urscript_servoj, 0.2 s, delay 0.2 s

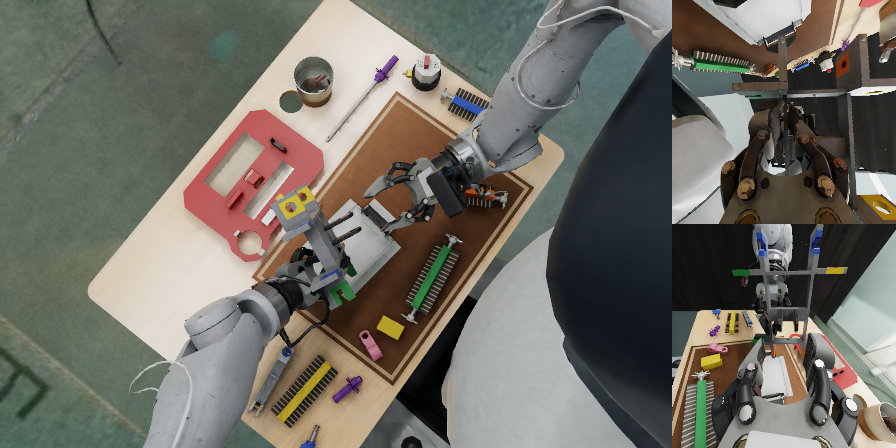R joints -15 -53 -63 -89 -27 27 -67, 278 -74 222, 38 92 -4, 90 -36 26, 54. L joints 17 -60 33 -76 -110 16 -32, 292 14 164, -18 -82 -55, 89 -37 26, 5. Camera 224 105 1109, 10 -14 -98, -80 -60 0
servoj([-0.2648, -0.9198, -1.0987, -1.5497, -0.4773, 0.4668, -1.1644]) # right
rq_move(140) # right
servoj([0.3018, -1.0462, 0.5832, -1.3235, -1.9281, 0.2753, -0.5524]) # left
rq_move(244) # left

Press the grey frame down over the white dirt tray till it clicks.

servoj([-0.2606, -0.9466, -1.0781, -1.5503, -0.4640, 0.4635, -1.1350]) # right
rq_move(142) # right
servoj([0.3026, -1.0462, 0.5800, -1.3274, -1.9305, 0.2753, -0.5534]) # left
rq_move(255) # left
